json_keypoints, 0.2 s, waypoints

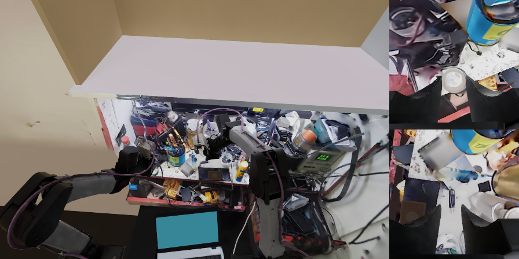R 425 -91 80, -4 65 -76, 97 22 14, 31. L 365 167 65, 76 -32 -56, -37 -93 3, 36. Camera -80 -44 823, 67 2 -74, 6 -100 3
{"right": {"points": [429.5, -169.1, 171.2, 400.3, -97.0, 76.3, 449.4, -85.7, 83.4]}, "left": {"points": [273.0, 205.0, 132.5, 354.2, 140.3, 66.0, 375.1, 192.7, 64.5]}}

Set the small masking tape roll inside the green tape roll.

{"right": {"points": [431.7, -168.5, 155.0, 399.5, -98.9, 59.2, 449.0, -87.3, 64.6]}, "left": {"points": [273.1, 204.9, 132.8, 361.1, 157.2, 65.8, 368.5, 175.7, 65.3]}}
